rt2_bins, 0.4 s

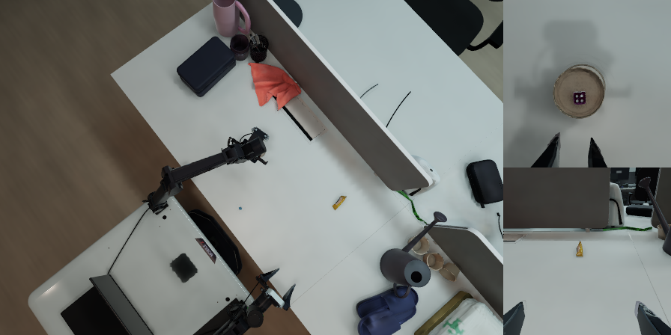R 246 -288 157, 100 9 -4, 9 -100 -4, 88. L 486 200 150, 40 9 -91, 24 -97 1, 23. Camera 313 4 1383, 9 11 -99, 77 -64 0

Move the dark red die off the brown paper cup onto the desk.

0 128 128 128 128 128 128 0 137 124 126 126 138 131 191
